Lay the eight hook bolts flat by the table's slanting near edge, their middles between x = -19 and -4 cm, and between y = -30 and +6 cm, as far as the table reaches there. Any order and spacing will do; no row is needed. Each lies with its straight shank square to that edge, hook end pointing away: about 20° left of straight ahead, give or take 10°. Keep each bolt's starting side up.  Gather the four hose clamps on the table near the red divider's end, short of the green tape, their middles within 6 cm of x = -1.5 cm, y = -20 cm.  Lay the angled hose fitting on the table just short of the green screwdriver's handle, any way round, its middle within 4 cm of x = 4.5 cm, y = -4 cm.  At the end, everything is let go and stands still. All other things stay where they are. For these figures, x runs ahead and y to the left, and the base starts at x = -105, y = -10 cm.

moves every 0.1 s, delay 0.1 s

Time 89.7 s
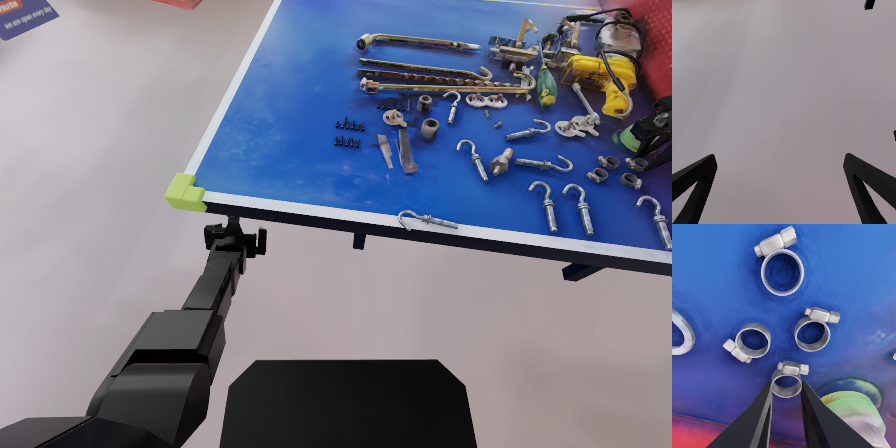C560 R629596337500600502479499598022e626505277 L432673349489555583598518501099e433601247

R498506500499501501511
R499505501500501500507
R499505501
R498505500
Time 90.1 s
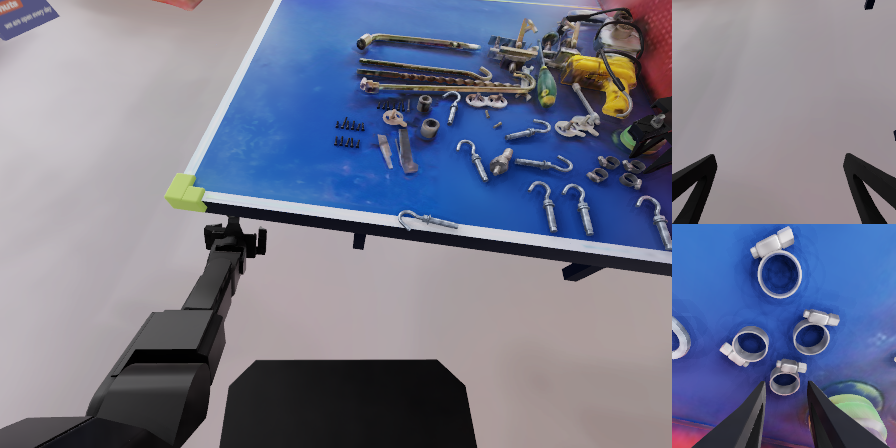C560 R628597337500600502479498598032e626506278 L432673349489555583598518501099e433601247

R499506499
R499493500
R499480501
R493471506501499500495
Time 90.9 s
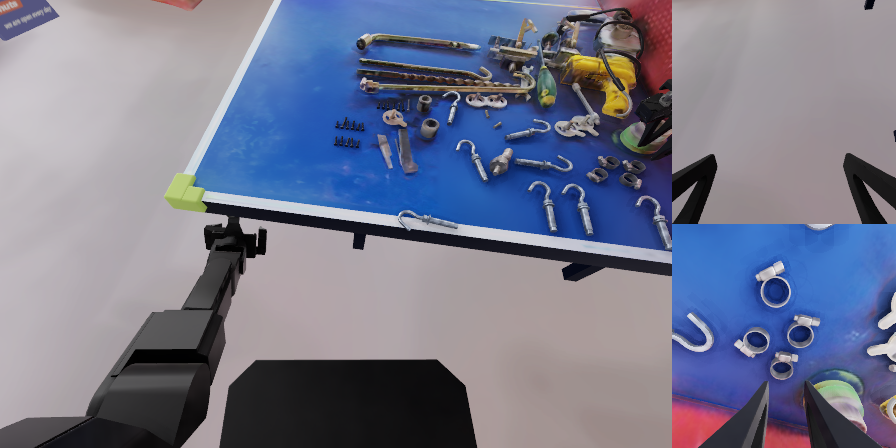C560 R620587340500600500481500598028e624502279 L432673349489555583598518501099e433601247

R469491516502497502500e488492513
R470496513e486493515
R474494514501498498500
R471494515
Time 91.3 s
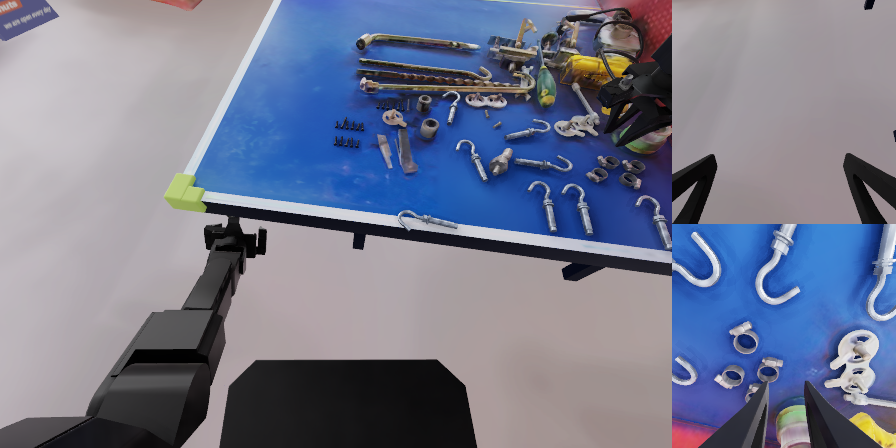C560 R608587344499600500478500598028e620502284 L432673349489555583598518501099e433601247

R471494516
R473496516501499499500
R470497515e479493518
R469499513e477492518
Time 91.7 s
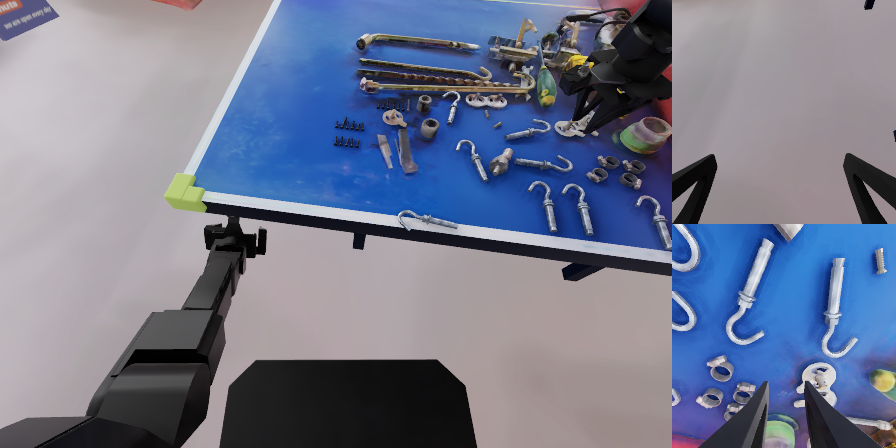C560 R595586349497600501479498598028e614501290 L432673349489555583598518501099e433601247

R478498512500498497500
R481493514
R485492512
R489494510
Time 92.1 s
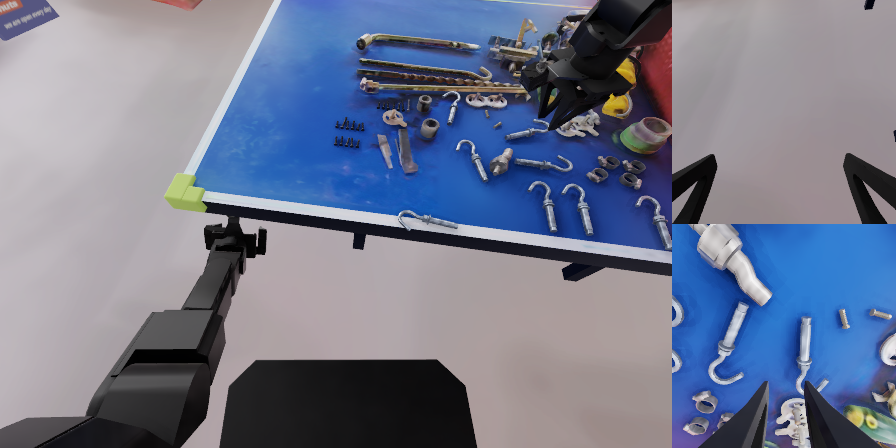C560 R586587353498600500477500597028e607501296 L432673349489555583598518501099e433601247

R490494509
R493494507
R496495506
R500498504
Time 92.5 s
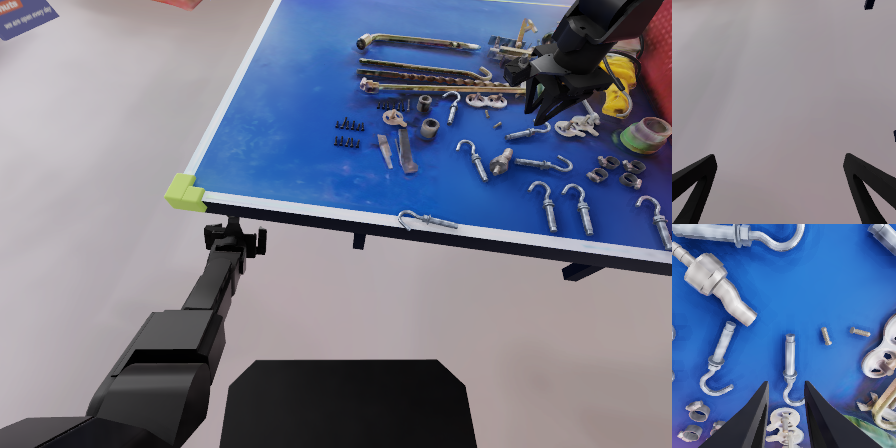C560 R582587355498600500477499597028e604501298 L432673349489555583598518501099e433601247

R502501503
R503504501
R503506501
R503506500
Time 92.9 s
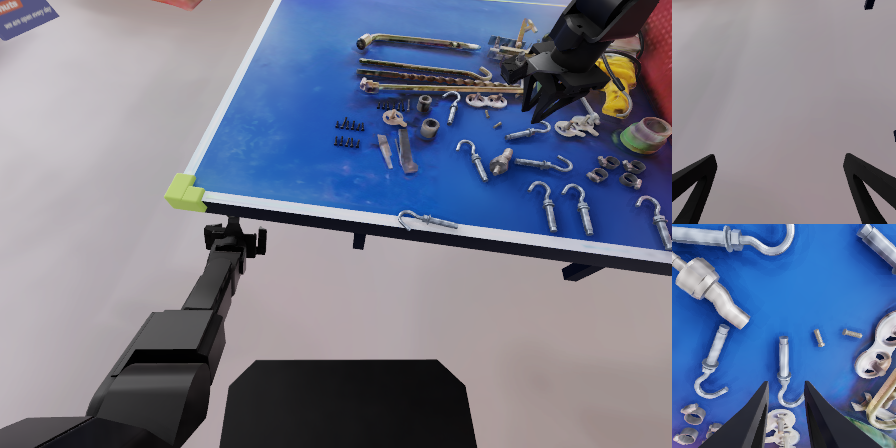C560 R581587356497600502477498597028e604501298 L432673349489555583598518501099e433601247

R503506499
R504505499
R504504499
R505504499
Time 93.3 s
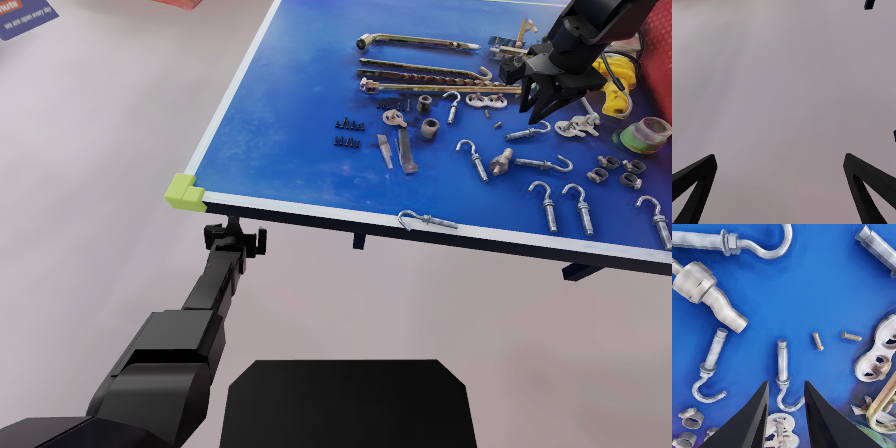C560 R581588356497600501478498597028e603501299 L432673349489555583598518501099e433601247

R504504499
R504503499
R502501499
hold
hold
